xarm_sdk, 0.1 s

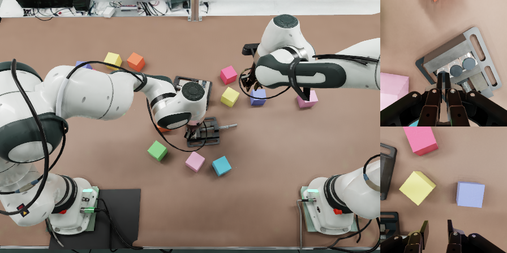R 419 -226 173, -4 5 -100, 12 -99 -5, 31. L 262 21 72, 0 0 -100, 91 -41 0, 7. Camera -85 24 1035, 36 1 -93, 0 -100 -1
right.set_servo_cartesian([419.2, -226.0, 172.8, -177.0, 2.1, 7.0])
right.set_gripper_position(297)
left.set_servo_cartesian([262.1, 21.2, 72.3, -179.9, 0.3, 65.6])
left.set_gripper_position(63)

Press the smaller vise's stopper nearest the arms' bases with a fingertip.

right.set_servo_cartesian([422.1, -223.9, 170.8, -177.0, 1.9, 7.0])
right.set_gripper_position(301)
left.set_servo_cartesian([262.4, 21.0, 69.1, -179.8, -0.1, 65.7])
left.set_gripper_position(60)
